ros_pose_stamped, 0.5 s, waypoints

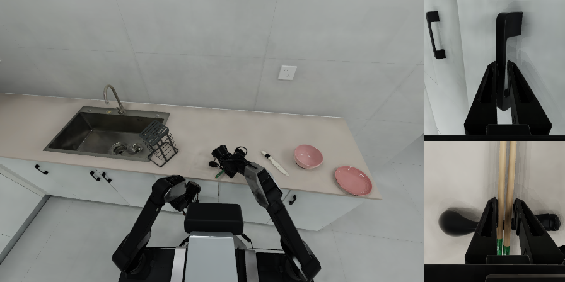R 450 -66 41, 53 -6 -85, -63 -70 -34, 14. L 379 182 -126, 68 18 -71, 73 -6 68, 9. Camera -97 -12 903, 64 4 -76, 4 -100 -2
right_pose: {position: {x: 0.4499, y: -0.0664, z: 0.0406}, orientation: {x: -0.883, y: 0.379, z: -0.265, w: 0.079}}
right_gripper: {position: 0.0143}
left_pose: {position: {x: 0.3794, y: 0.1818, z: -0.1257}, orientation: {x: 0.649, y: 0.658, z: 0.329, w: 0.192}}
left_gripper: {position: 0.0094}

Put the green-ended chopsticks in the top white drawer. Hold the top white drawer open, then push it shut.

right_pose: {position: {x: 0.4179, y: 0.0114, z: 0.0601}, orientation: {x: -0.960, y: 0.056, z: -0.253, w: 0.102}}
right_gripper: {position: 0.0000}
left_pose: {position: {x: 0.2751, y: 0.1932, z: -0.1267}, orientation: {x: 0.677, y: 0.666, z: 0.284, w: 0.129}}
left_gripper: {position: 0.0000}
